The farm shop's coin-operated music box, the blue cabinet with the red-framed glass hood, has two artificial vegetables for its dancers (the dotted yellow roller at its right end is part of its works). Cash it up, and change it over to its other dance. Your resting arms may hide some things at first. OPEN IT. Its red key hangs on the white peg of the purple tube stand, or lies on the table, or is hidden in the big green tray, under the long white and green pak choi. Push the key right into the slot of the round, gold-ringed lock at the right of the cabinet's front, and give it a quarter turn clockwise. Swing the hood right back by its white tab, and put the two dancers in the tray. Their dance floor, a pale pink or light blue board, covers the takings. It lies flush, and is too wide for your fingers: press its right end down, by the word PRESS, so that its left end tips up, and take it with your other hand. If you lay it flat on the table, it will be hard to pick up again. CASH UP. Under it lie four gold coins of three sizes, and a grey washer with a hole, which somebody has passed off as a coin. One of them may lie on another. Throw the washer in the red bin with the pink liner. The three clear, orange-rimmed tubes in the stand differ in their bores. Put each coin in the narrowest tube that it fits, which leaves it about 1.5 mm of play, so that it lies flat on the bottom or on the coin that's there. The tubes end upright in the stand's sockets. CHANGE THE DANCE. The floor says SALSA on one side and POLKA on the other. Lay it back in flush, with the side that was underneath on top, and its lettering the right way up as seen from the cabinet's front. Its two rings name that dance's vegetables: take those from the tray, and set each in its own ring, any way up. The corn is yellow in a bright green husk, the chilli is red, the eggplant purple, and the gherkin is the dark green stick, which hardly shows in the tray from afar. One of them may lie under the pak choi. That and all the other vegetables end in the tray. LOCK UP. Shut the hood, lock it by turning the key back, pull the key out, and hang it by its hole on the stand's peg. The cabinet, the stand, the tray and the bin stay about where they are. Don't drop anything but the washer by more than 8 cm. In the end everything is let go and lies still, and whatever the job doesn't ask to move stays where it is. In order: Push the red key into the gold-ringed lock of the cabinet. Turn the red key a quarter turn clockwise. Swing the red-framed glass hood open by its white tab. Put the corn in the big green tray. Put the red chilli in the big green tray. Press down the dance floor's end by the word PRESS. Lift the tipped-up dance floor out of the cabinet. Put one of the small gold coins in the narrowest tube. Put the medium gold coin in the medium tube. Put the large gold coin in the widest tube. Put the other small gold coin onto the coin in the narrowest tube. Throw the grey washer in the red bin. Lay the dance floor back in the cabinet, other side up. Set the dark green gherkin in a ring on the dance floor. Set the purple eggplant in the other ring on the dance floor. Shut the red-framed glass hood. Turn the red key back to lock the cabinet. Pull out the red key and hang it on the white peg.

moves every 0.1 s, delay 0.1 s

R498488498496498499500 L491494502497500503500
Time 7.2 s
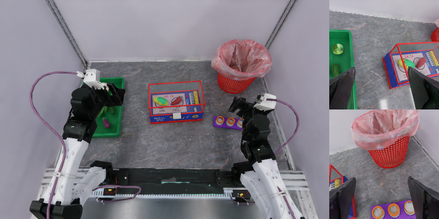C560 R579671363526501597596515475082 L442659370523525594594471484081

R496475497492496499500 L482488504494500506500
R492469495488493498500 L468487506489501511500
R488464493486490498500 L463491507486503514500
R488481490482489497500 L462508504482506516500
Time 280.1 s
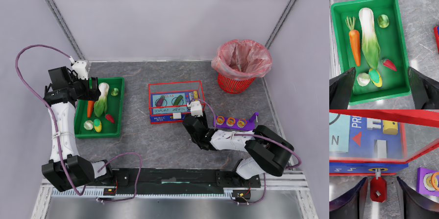C560 R533721365506544590598481502043 L411671377510565576599500487080

R495504495496497534500
R494503496496496534500
R493501496496496534500
R493501495497496535500
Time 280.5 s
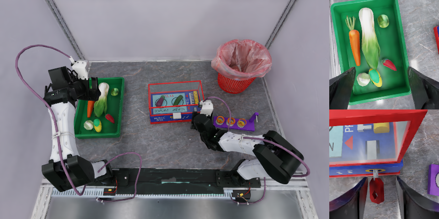C560 R534722366494546588600509502043 L411671377510565576599500487080

R492501494497495535500
R491500494497495535500
R491497495498495535500
R490495495499494536500
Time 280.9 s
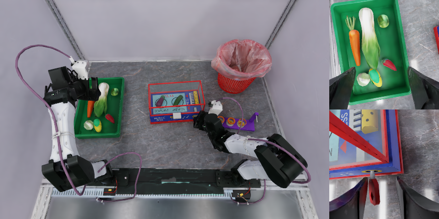C560 R534723366482546587593537500043 L411671377510565576599500487080

R490495494499494536500
R489496493499494535500
R488496493499493532500
R489493493500493529500
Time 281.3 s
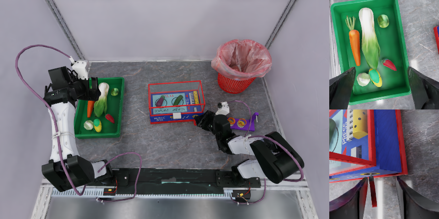C560 R535723367470541586579562499043 L411671377510565576599500487080

R490491493501494521500
R490489492502495514500
R491490492502495509500
R494494491501496506500
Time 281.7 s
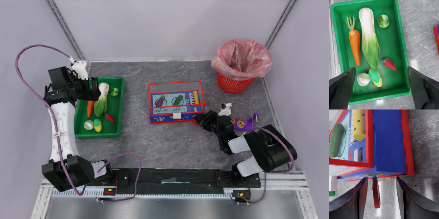C560 R533721367463536586570572500043 L411671377510565576599500487080

R495497490500496505500
R496499491500497504500
R497499492500497503500
R498498496
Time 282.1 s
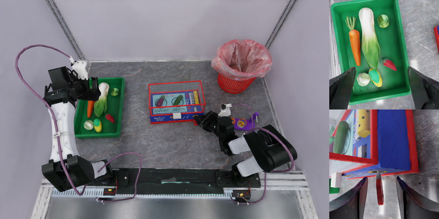C560 R532721365460534585567574502043 L411671377510565576599500487080

R499498498
R500498499
hold
hold
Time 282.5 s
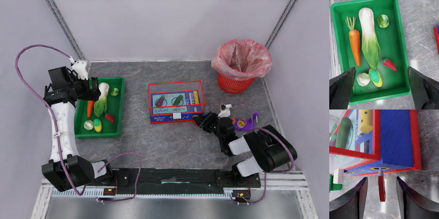C560 R532720365458533584566575503043 L411671377510565576599500487080

hold
hold
hold
hold
R501501501500501500460
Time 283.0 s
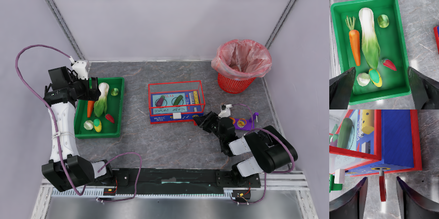C560 R532720365458533585566575504043 L411671377510565576599500487080

R501501501500501500460
R501501500500501500470
R500502500499500499494
R500502500499500499494
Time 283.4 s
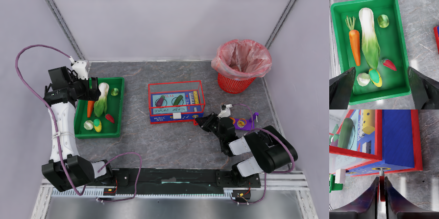C560 R531719365457532584565575504007 L411671377510565576599500487080

R500501500499500499494
hold
R500502500
R499501500500500495494
R499501500500500491494
R499501500501501484494
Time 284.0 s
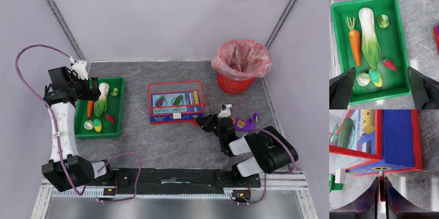C560 R532719364458533584566575504007 L411671377510565576599500487080

R499501503501501477494
R499501505502502473494
R499501506502501471494
R500501504502501470494
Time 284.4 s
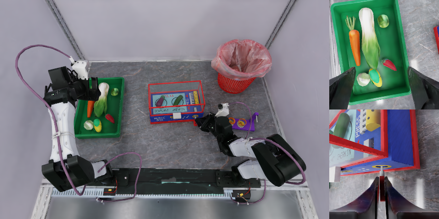C560 R531720364465539585578563504007 L411671377510565576599500487080

R500501504501501470494
R500501504501500469494
R500501503501500469494
R500502503501500469494
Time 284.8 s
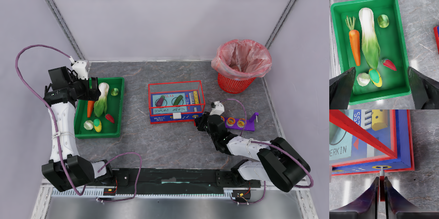C560 R531720364477545586593538505007 L411671377510565576599500487080

R500502503501501469494
R499502503501501469494
R499502503500501469494
R499502503500500469494
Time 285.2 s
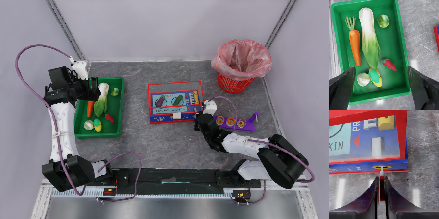C560 R531721364491548587599511504007 L411671377510565576599500487080

R499502503500500470494
R500503503500500474494
R500503503500500477494
R500503503500500484494
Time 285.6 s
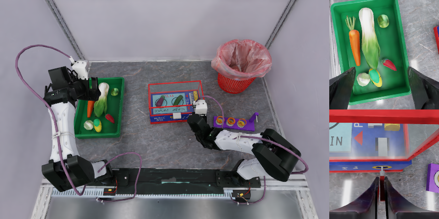C560 R531721364503548588599487504007 L411671377510565576599500487080

R500503503500500489494
R500502502499499492494
R500502502499499493494
R500502502499499493494
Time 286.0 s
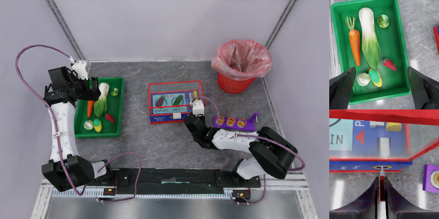C560 R531721364505548588599483504007 L411671377510565576599500487080

R500503502499499493494
R500503503499499497494
R501502503499500500494
R501502502498499506494
R502502502498499511494
R502503502498499514494
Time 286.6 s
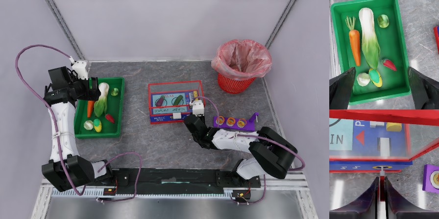C560 R531721364503549587599484505007 L411671377510565576599500487080

R502503501499500515494
R501503500499501512494
R501503499499501509494
R501503499499501506494
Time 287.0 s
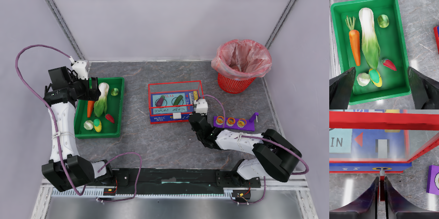C560 R531721365498549587600493506007 L411671377510565576599500487080

R501503499500501505494
R501503499500501505494
R501503499500501505494
R501503499499501504494
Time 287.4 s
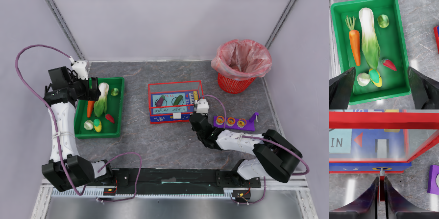C560 R531721365497549587600496506007 L411671377510565576599500487080

R500503499
R500503499
R500503496
R500503493
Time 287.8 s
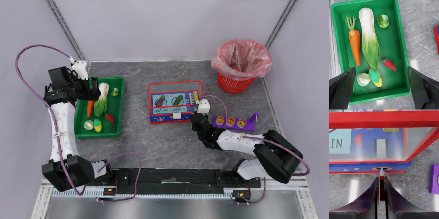C560 R531721365497549587600498505007 L411671377510565576599500487080

R500503491
R500503488
R502504486
R500500500500500500494
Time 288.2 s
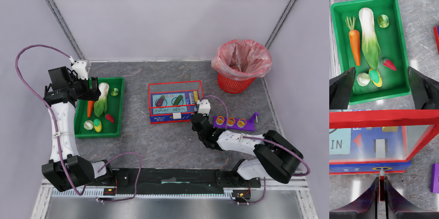C560 R531721364496548587600501504007 L411671377510565576599500487080

R500500500500500500494
R499500502
R498500501
R498500498
R498500495
R498500492
R499500492
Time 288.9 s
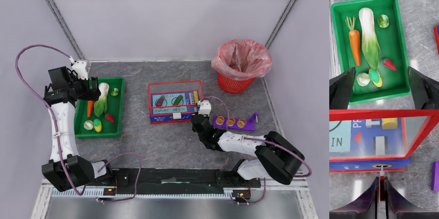C560 R531721364496549587600502504007 L411671377510565576599500487080

R500501491
R501501489
R501501487
R501500488
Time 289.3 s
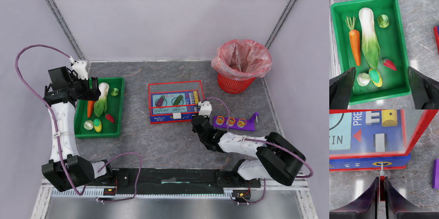C560 R531721362495548587600503504007 L411671377510565576599500487080

R501500488
R501500488
R502500488
R503499490
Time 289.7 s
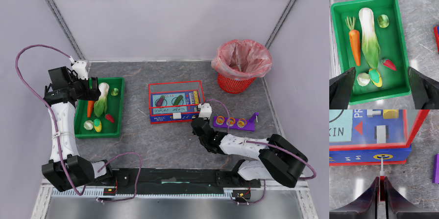C560 R531722359494549587600503505007 L411671377510565576599500487080

R503499493
R502498496
R502498497
R501498497
